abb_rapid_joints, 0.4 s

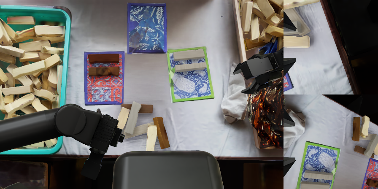R joints -26 -63 42 -99 0 2 79, 374 -276 194, -15 41 -90, 94 34 -1, 55. L joints -42 52 -83 -124 -56 -36 -76, 216 133 121, 7 -1 -100, 36 93 2, 49. Camera 146 33 1171, 19 0 -98, 0 -100 0
T_ROB_R: MoveAbsJ [-26.2,-62.6,41.7,-99.2,0.1,2.4,79.3], vmax, fine, tool0;
T_ROB_R: g_MoveTo 55.0;
T_ROB_L: MoveAbsJ [-41.9,52.0,-83.5,-124.4,-56.1,-35.5,-75.7], vmax, fine, tool0;
T_ROB_L: g_MoveTo 48.6;

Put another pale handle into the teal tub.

T_ROB_R: g_MoveTo 55.4;
T_ROB_L: MoveAbsJ [-27.2,34.3,-85.2,-121.9,-67.9,-12.5,-87.6], vmax, fine, tool0;
T_ROB_L: g_MoveTo 49.5;
